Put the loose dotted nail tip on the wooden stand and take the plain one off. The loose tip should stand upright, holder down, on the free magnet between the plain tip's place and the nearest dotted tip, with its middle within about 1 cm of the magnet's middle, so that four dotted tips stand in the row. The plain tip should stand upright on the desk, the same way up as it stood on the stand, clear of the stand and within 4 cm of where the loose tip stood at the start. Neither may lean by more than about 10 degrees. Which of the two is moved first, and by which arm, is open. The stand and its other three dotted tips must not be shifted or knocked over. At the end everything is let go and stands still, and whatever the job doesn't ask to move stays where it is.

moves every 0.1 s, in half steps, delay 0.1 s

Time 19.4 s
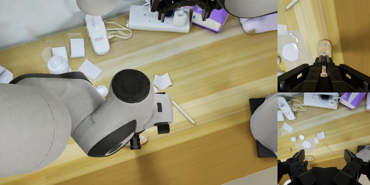C570 R524674356498600499600502505085e637594315 L497734307500600500509500400007e439587255

L495502497
L495502497
L496502498
hold
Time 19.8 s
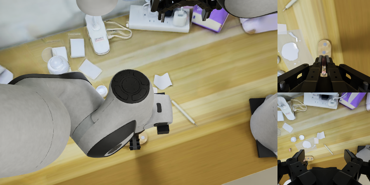C570 R524674356498600499600502505085e637594315 L496734306500600500509500400007e439587255

hold
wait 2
L506520505
L512540508502500496493
L514552507
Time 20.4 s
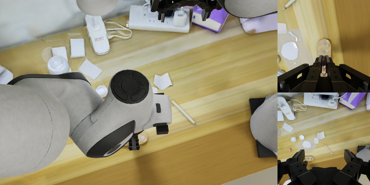C570 R524674356498600499600502505085e637594315 L496735306500600500509500400007e439587256

L515560505
L512556503
L513548506
L512536508
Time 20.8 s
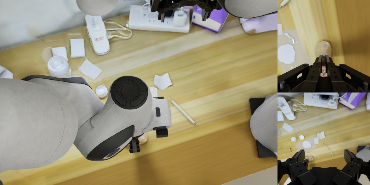C570 R524674356498600499600502505085e637594315 L496741306501600500508500400007e442589259

L513526510
L514520513
L514518513
L514516513501500498520
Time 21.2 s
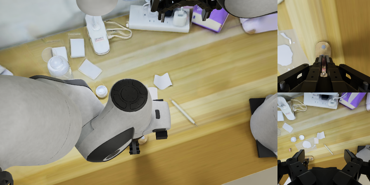C570 R524674356498600499600502505085e637594315 L496742305501600500508500400008e444590260

L512516512500500500520
L512516512500500500519
L512516512500498500510
L510516511
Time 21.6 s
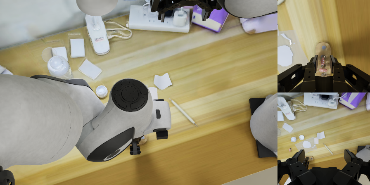C570 R524674356498600499600502505085e637594315 L497743306501600500509500400027e445590262

L507512508
L505508504
hold
L503498499
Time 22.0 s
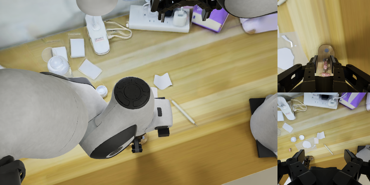C570 R524674356498600499600502505085e637594315 L498745307501600500509500400027e446591263

L501494498
L499494497
L495478496
L492460494499500502500
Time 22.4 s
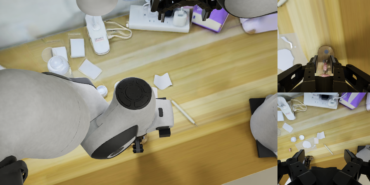C570 R524674356498600499600502505085e637594315 L498745307501600500509500400027e446591263

L492434494499500502510
L489412490498500504510
L490398489497500501520
L489394486497500501513
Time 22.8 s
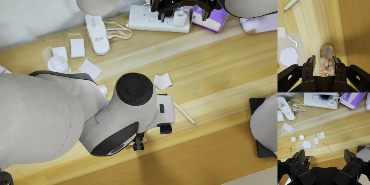C570 R524674356498600499600502505085e637594315 L499735309500600502510502401044e441588257

L489420481496502500511
L488450479
L487476476496504500500
L487492476495504502500
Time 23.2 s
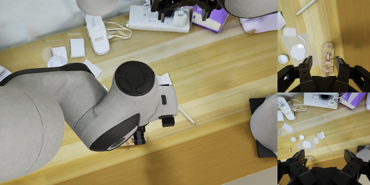C570 R524674356498600499600502505085e637594315 L499727309501600502511502401050e436585251

L487498476495504502500
L488496479495504502500
L490494484
L491492491
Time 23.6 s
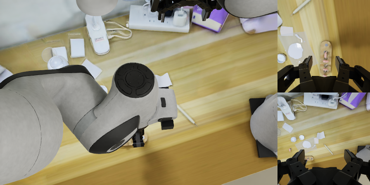C570 R524674356498600499600502505085e637594315 L498727307500600500509500400050e435585250

L495494497
L495496502
L496500503
L498502504
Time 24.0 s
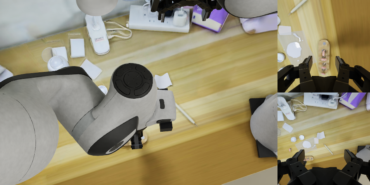C570 R524674356498600499600502505085e637594315 L497726306500600500509500400050e434585249

hold
hold
hold
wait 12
L503498504
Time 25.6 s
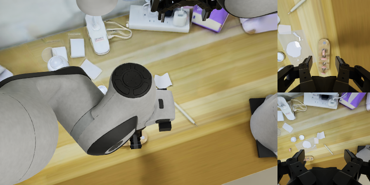C570 R524674356498600499600502505085e637594315 L497727306500600500509500400050e434585249

L503498504
hold
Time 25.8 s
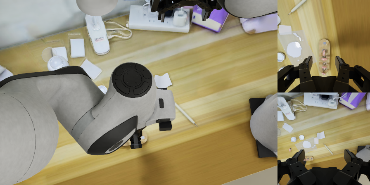C570 R524674356498600499600502505085e637594315 L497727306500600500509500400050e434585249

done
